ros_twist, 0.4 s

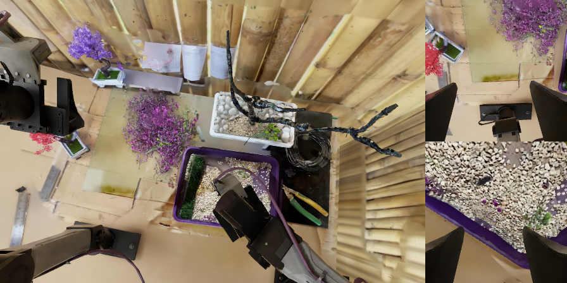R 144 -78 60, 25 25 -93, 70 -71 0, 70. L 271 351 320, 50 -1 -87, 0 -100 1, 87. Camera 150 1 763, 28 6 -96, 18 -98 -1

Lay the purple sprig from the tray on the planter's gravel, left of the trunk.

right_twist: {linear: {x: -0.002, y: -0.001, z: -0.011}, angular: {x: 0.01, y: 0.01, z: 0.00}}
right_gripper: {position: 0.035}
left_twist: {linear: {x: 0.000, y: 0.000, z: 0.000}, angular: {x: 0.00, y: 0.00, z: 0.00}}
left_gripper: {position: 0.087}
